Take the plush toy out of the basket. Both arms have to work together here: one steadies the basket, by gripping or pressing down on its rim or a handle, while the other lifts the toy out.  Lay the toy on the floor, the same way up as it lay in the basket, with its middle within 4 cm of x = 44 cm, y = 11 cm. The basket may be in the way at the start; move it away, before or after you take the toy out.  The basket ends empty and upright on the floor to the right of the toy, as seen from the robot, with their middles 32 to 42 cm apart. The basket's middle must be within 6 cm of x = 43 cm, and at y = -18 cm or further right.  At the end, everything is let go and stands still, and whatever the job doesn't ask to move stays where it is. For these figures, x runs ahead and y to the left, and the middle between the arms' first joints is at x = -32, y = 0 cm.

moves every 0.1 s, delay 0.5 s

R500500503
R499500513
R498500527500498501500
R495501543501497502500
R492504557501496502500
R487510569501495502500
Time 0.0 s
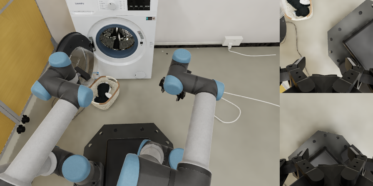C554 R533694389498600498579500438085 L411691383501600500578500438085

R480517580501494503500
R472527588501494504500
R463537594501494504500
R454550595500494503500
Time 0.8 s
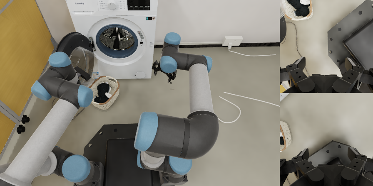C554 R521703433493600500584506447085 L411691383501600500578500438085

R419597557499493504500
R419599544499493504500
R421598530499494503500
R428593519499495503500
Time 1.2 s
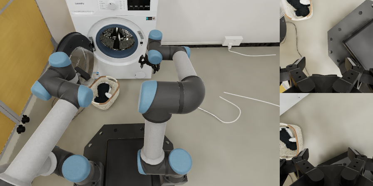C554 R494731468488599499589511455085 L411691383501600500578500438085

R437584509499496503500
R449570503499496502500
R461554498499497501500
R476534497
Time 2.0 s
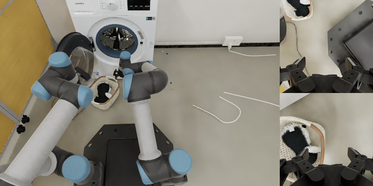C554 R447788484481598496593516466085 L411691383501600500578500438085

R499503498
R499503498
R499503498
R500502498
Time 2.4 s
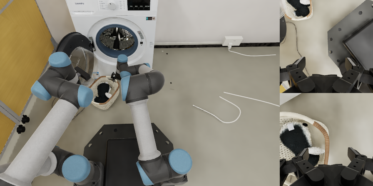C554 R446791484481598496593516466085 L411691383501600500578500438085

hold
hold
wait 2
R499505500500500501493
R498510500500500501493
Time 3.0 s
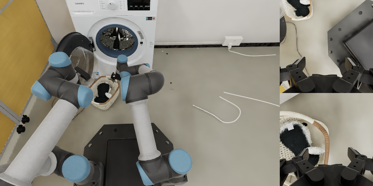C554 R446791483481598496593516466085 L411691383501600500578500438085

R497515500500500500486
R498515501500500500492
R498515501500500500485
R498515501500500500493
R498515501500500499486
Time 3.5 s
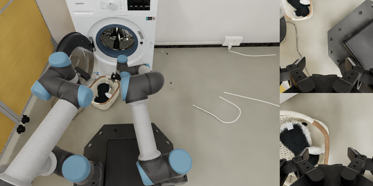C554 R445793483481598496593517466078 L411691383501600500578500438085

R497515502500500500493
R497515501501500500487
R497515501501500500495
R498515501501500500490
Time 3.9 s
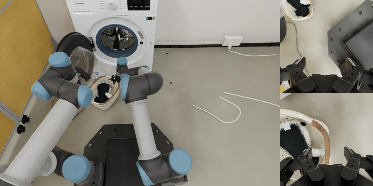C554 R444798483481598495593517466063 L411691383501600500578500438085

R498515501500500500494
R498515500500500500490
R497515500500500500495
R497514500500500500491
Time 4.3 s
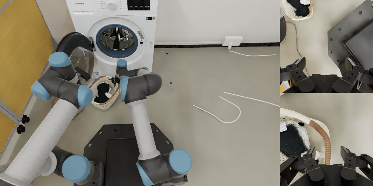C554 R443803483481598496593517466050 L411691383501600500578500438085

R497512501
R498509501500500499494
R499507501
R499504501501500500475
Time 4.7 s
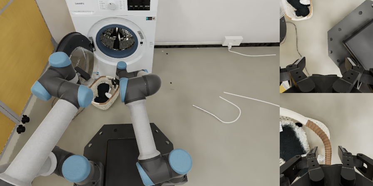C554 R442809483481598495593517466040 L411691383501600500578500438085

R500502501501500500477
R500500501500500500479
R501500501500500500494
hold
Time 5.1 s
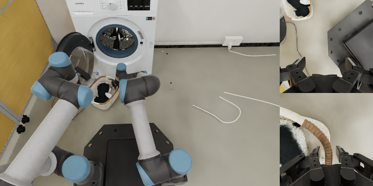C554 R442813483481598495593516466034 L411691383501600500578500438085

hold
hold
hold
hold
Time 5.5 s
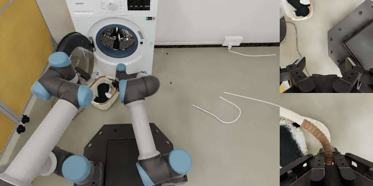C554 R441813483481598495593517466011 L411691383501600500578500438085

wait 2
R501500500500500500489
R500500500500500500489
R500500500500500500490
R500499500500500500493
R500499500500500500493
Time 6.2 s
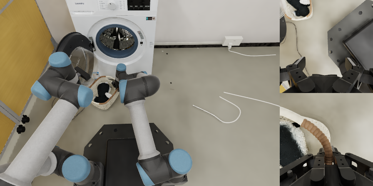C554 R441813483481598496593517467011 L411691383501600500578500438085

R500499500500500500493
hold
hold
hold
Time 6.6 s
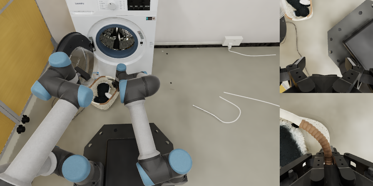C554 R442813483481598496593517467007 L411691383501600500578500438085

hold
R500496496
R500494492
R501488484
R501483480
R500479476
R499479477
R498485485
R498491495
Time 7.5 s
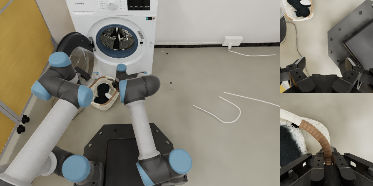C554 R443812479481598495593516466007 L411691383501600500578500438085

R497496502
R497496502
R497497501
R497497501
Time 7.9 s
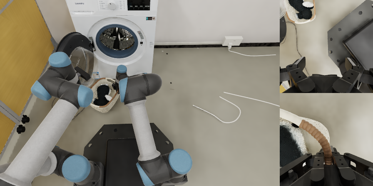C554 R444807471481598495593516466007 L411691383501600500578500438085

R498497501
R499498501
R499498501
hold
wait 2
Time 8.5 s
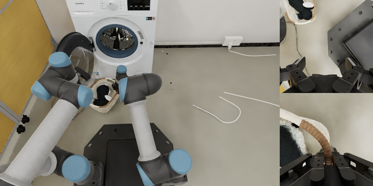C554 R443806472481598495593516466007 L411691383501600500578500438085

hold
R512501506
R547503520
R597505536500500499493
R646508545
R607507529
R623510522
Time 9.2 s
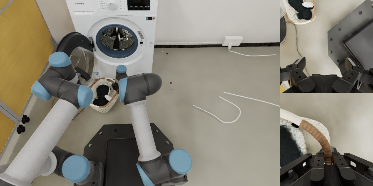C554 R443805472481598496593517467007 L411691383501600500578500438085

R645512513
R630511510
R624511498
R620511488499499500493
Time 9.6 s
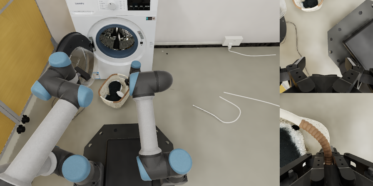C554 R483806487482598496593516467007 L411691383501600500578500438085

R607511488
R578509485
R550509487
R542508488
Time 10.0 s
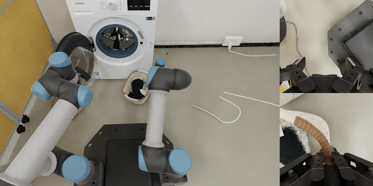C554 R522808493482598497593516467007 L411691383501600500578500438085

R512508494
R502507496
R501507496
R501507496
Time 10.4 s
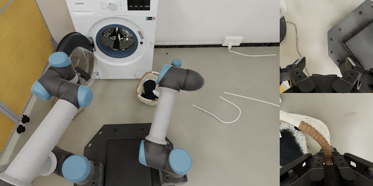C554 R559809491482598497593516468007 L411691383501600500578500438085

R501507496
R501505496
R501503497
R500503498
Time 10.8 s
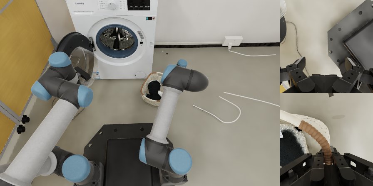C554 R561809491482598497593516468007 L411691383501600500578500438085

R500502499
hold
hold
R500502499
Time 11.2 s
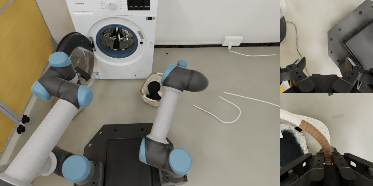C554 R561810490482598496593516468007 L411691383501600500578500438085

R500503499
R500504499
R500504500
R500503500
R500503500
R500503500
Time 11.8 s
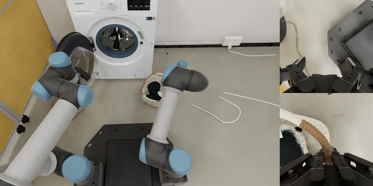C554 R561811489482598496593516468007 L411691383501600500578500438085

R500504500
R500504501
R500503501
R500504500
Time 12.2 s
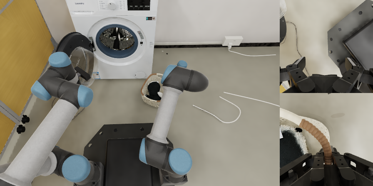C554 R561812489482598495593516468007 L411691383501600500578500438085

R500504500
R500504500
R500503499
R499504498
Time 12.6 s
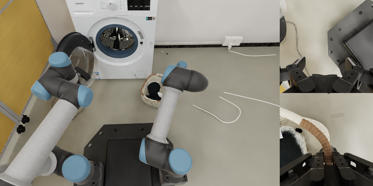C554 R561813490482598496593516468007 L411691383501600500578500438085

R499504498
R499503498
R499503498
R499503498
R499503498
R499503498 L502500503
R499503498 L507499510500498500500
R499503498 L515497521499496500500
R499503498 L524496534499494500500
R499503498 L534498546499493500500
R499503498 L543501556499491500500
R499503498 L552506564499490500500
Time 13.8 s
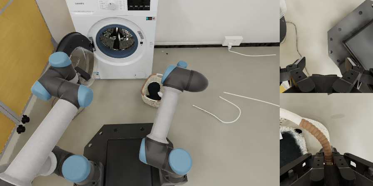C554 R561813490482598496593516468007 L411692384501600500579499438085

R499503498 L560513570499488500500
R499503498 L569522574498487500500
R499503498 L576532576498486500500
R499503498 L582543576498486500500
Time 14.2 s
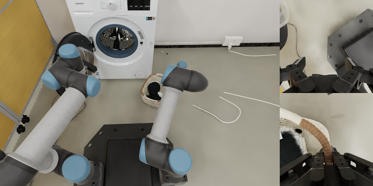C554 R561813490482598496593516468007 L423692402500600498585499447085

R499503498 L587556573498486501500
R499503498 L590567568498485501500
R499503498 L591578561498485502500
R499503498 L590587553498485502500
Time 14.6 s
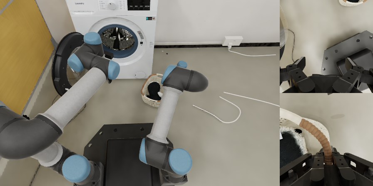C554 R561813490482598496593516468007 L447701429500600495592498461085

R499503498 L587594544498485502500
R499503498 L582599534498486502500
R499503498 L575602524499486502500
R499503498 L566599516499488502500
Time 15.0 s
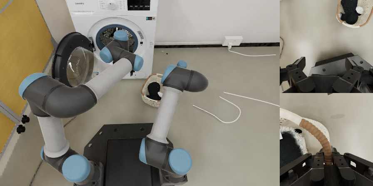C554 R561813490482598496593516468007 L474722452500600493597499477085

R499503498 L558597509499488502500
R499503498 L549588504499490501500
R499503498 L540577499499491501500
R499503498 L531564497499493501500
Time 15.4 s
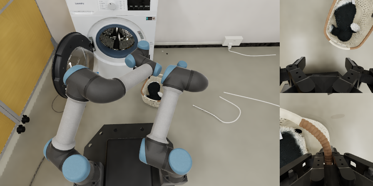C554 R561813490482598496593516468007 L505761467498599490600502497085

R499503498 L523548496499495501500
R499503498 L514530497500497500500
R499503498 L507513499
R499503498 L503503500
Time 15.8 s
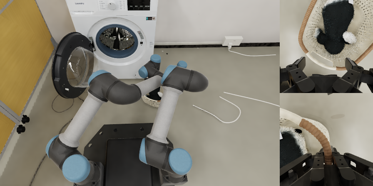C554 R561813490482598496593516468007 L522792469497599488599504509085

R499503498 L502501500
R499503498 L501501500
R499503498 L502501500
R499503498
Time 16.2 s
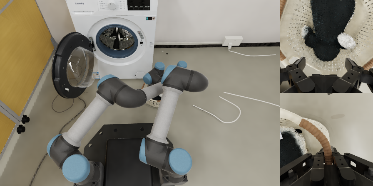C554 R561813490482598496593516468007 L526801468497599488599504513085

R499503498
R499503498
R499503498
R499503498 L500506499497500501500
R499503498 L500512498495500502500
R499503498 L500513498495500502500
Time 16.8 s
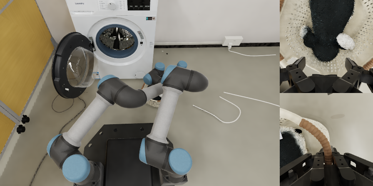C554 R561813490482598496593516468007 L527802468497599488599504513085

R499503498 L499513498495501502500
R499503498 L499514497494501502500
R499503498 L499513498495501502500
R499503498 L499513498495500502500
R499503498 L498514498494500502500
R499503498 L499513498494500501500
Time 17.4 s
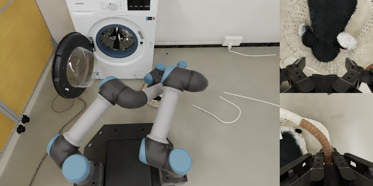C554 R561813490482598496593516468007 L527806467495598481599507512085

R499503498 L498512498495501501500
R499503498 L498512497495501502500
R499503498 L498513498495501502500
R499503498 L498512497496500502500
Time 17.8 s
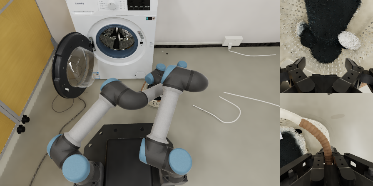C554 R561813490482598496593516468007 L527811466493596474599510511085

R499503498 L498511498497500501500
R499503498 L498510497
R499503498 L499509498498500500500
R499503498 L498508498
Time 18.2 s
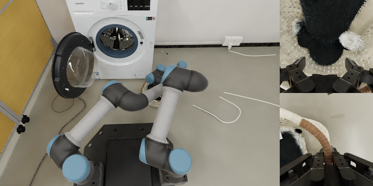C554 R561813490482598496593516468007 L527815465491595469599512509085

R499503498 L498508498
R499503498 L497507498
R499503498 L498507497
R499503498 L498507497
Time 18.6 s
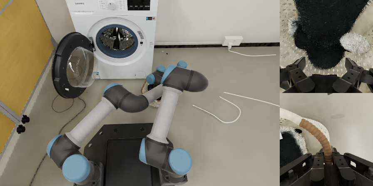C554 R561813490482598496593516468007 L527819464491594466599513509085

R499503498 L498506497
R499503498 L498505498
R499503498 L498505498
R499503498 L498505498
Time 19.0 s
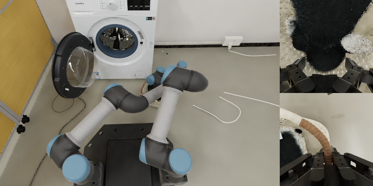C554 R561813490482598496593516468007 L527821464491594466599513509085

R499503498 L499505498
R499503498 L499505498
R499503498 L499505498
R499503498 L499504498
